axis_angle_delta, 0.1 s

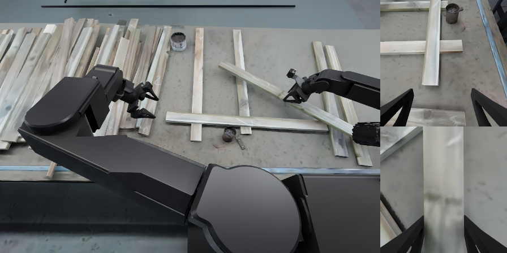R 501 -167 75, 23 34 -91, 80 -60 -3, 49. L 379 427 160, -3 -71 -70, -100 5 -1, 80. Camera -3 277 752, 45 1 -89, 1 -100 -1

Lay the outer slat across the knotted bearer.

right position: 0.4 2.6 0.8; rotation: 0.05 -0.25 0.97 4.1; gripper: 0.6
left position: 0.0 0.0 0.0; gripper: 8.1
